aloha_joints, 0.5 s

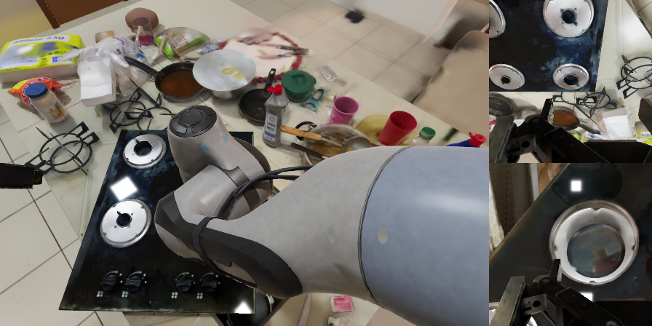R joints 46 14 0 -121 0 136 0, 400 80 139, 0 -1 -100, -72 70 0, 88. L joints 3 -62 6 -159 1 125 7, 346 375 394, 46 -2 -89, 0 100 -2, 88. Camera 150 0 764, 54 2 -84, 4 -100 0
[0.061, -1.089, 0.104, -2.781, 0.011, 2.177, 0.125, 1.00, 0.799, 0.252, -0.001, -2.112, -0.003, 2.369, 0.003, 1.00]

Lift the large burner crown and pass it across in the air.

[0.061, -1.089, 0.104, -2.781, 0.011, 2.177, 0.125, 1.00, 0.800, 0.194, -0.001, -2.179, -0.003, 2.381, 0.002, 1.00]
